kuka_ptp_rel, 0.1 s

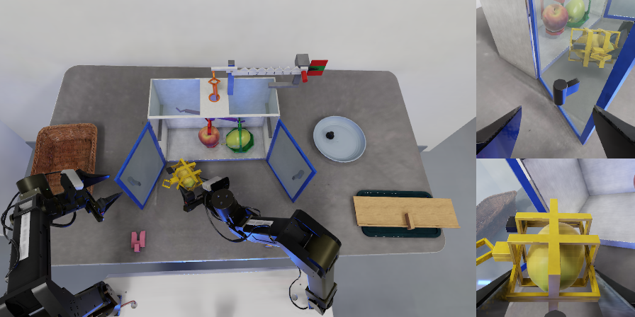R joints 49 110 47 45 5 27, 337 75 94, 66 67 -34, 52 -73 -44, 70. L joints 27 77 52 -44 58 66, 305 291 174, 53 -67 -51, -78 -63 2, 64. Camera 7 -18 1002, 42 -6 -91, -3 -100 5

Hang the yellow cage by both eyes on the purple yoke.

R: PTP_REL {A1 0.76, A2 0.74, A3 1.10, A4 0.67, A5 2.92, A6 4.51}
R: GRIP(28.6)
L: GRIP(64.4)
